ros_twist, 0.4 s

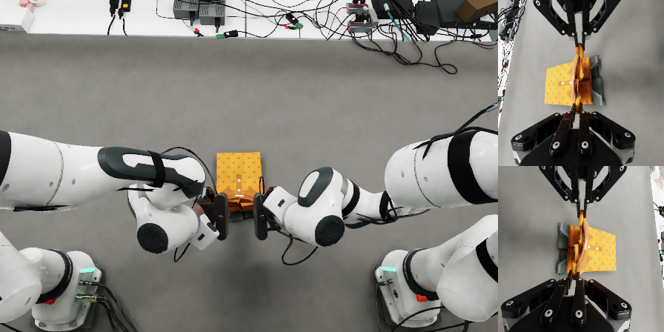R 205 -77 96, 40 31 -86, 90 6 43, 13. L 208 80 98, 44 -29 -85, -89 -4 -45, 12. Camera -49 4 1023, 39 -3 -92, -1 -100 3

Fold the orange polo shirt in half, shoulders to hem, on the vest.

right_twist: {linear: {x: -0.010, y: -0.008, z: 0.033}, angular: {x: 0.00, y: 0.00, z: 0.01}}
right_gripper: {position: 0.049}
left_twist: {linear: {x: -0.011, y: 0.008, z: 0.034}, angular: {x: 0.01, y: -0.01, z: 0.00}}
left_gripper: {position: 0.049}
